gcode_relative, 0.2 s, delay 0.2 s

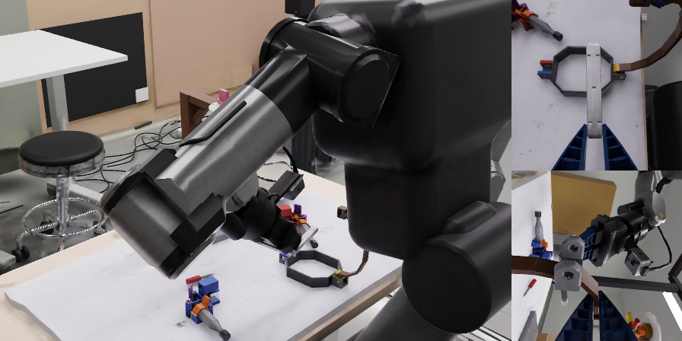R 153 -96 159, 30 95 7, -18 -1 98, 5. L 203 32 114, 7 -70 -71, -99 -11 0, 14. Camera -554 884 768, 65 -65 -40, -71 -70 0

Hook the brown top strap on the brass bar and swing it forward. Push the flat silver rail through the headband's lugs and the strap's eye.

T1 G91 G1 X0.0 Y-0.1 Z-3.6 A0.0 B0.0 C0.0 S0.0
T2 G91 G1 X0.0 Y0.0 Z0.0 A0.0 B0.0 C0.0 S0.0
